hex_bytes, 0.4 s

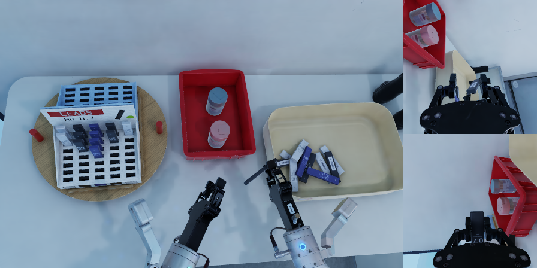R 220 698 192, -29 9 95, 6 100 -7, 19. L 92 681 144, 42 13 90, 36 -93 -3, 35. Camera 868, 9 93 36, 100 -10 0

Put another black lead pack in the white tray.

77C8097E190D871909EAD78680981B74286073C7E5
